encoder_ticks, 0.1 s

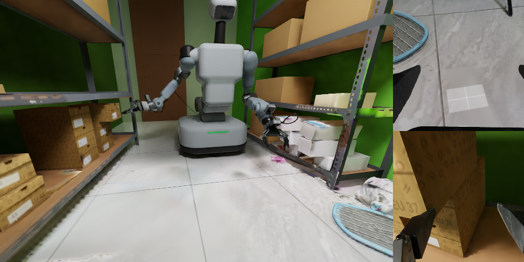R joints -142 90 73 94 75 33 -8, -174 -720 241, 36 -91 -22, -93 -35 -6, 72. L joints 92 -70 -25 -115 -18 27 -4, 421 197 119, 81 -16 -57, -17 -99 3, 101. Camera 1021 -325 401, -95 15 -27, 16 99 -1
432,3069,2878,3115,2899,2421,1960,72,3093,1248,1768,739,1847,2357,2005,101

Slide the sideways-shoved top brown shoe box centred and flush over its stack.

381,3087,2815,3172,2896,2471,1990,101,3093,1248,1768,739,1847,2357,2005,101
